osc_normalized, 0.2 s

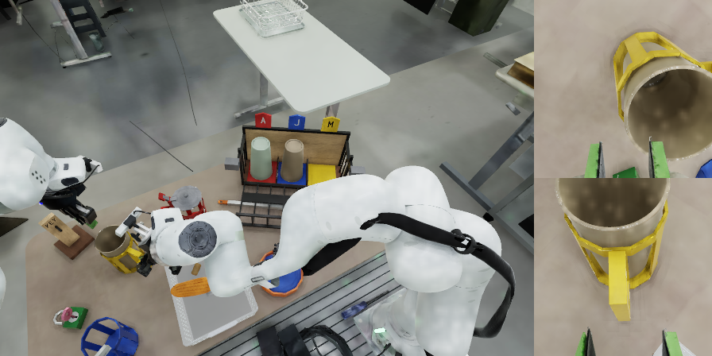R 455 194 166, 49 41 -77, 64 -77 -1, 40. L 584 312 226, -5 -4 -100, -76 -65 7, 30. Camera 21 49 943, 53 -27 -80, -45 -89 0

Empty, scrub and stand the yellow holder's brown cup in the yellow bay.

[-0.006, 0.025, -0.006, 0.006, -0.013, 0.019, 0.04, 0.000, 0.000, 0.000, 0.000, 0.000, 0.000, 0.28]
